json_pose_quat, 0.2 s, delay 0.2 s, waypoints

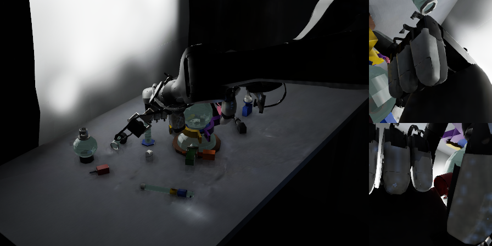R 433 -9 63, 16 46 -88, -96 29 -2, 16, tips 44 94 67, 45 52 72, 27 74 5, 40 74 -9, 51 73 -27. L 494 111 57, -34 -60 -72, 86 -51 2, 16, tips 36 -94 67, 35 -50 69, 12 -75 5, 24 -76 -10, 38 -77 -26. Camera -248 942 737, 56 -66 -51, -76 -65 0
{"right": {"position": [0.433, -0.009, 0.063], "rotation": [0.205, -0.578, 0.778, 0.141], "gripper": 0.016, "thumb": [0.044, 0.094, 0.067], "index": [0.045, 0.052, 0.072], "middle": [0.027, 0.074, 0.005], "ring": [0.040, 0.074, -0.009], "little": [0.051, 0.073, -0.027]}, "left": {"position": [0.494, 0.111, 0.057], "rotation": [0.193, 0.808, 0.454, -0.322], "gripper": 0.016, "thumb": [0.036, -0.094, 0.067], "index": [0.035, -0.050, 0.069], "middle": [0.012, -0.075, 0.005], "ring": [0.024, -0.076, -0.010], "little": [0.038, -0.077, -0.026]}}

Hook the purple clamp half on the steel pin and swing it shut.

{"right": {"position": [0.425, 0.000, 0.063], "rotation": [0.212, -0.533, 0.808, 0.133], "gripper": 0.000}, "left": {"position": [0.495, 0.111, 0.057], "rotation": [0.197, 0.807, 0.455, -0.319], "gripper": 0.000, "thumb": [0.036, -0.094, 0.068]}}
